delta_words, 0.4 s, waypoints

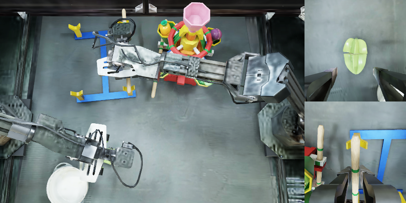R -71 801 300, 0 98 18, -100 2 -9, 11. L -148 839 60, 10 99 -1, -15 0 -99, 60. Camera 908, 0 97 26, 100 0 0

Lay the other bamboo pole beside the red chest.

R left 3 up 10 tipleft 1 close 11 L right 0 tipaway 0 open 1
